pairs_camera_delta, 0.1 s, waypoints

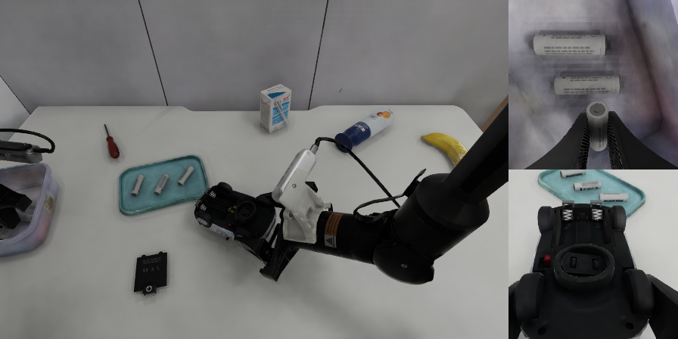R 2 84 457, -76 -1 65, 46 -71 53, 80. L -438 89 488, -1 65 76, 99 9 -7, 13. Camera 465, 1 -66 -75

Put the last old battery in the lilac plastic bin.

R: position x=+0 y=+0 z=+0 rotation rx=+0.2 ry=+0.2 rz=-0.1 grip=-41 | L: position x=-1 y=+0 z=+0 rotation rx=+0.0 ry=-0.1 rz=+0.0 grip=+13
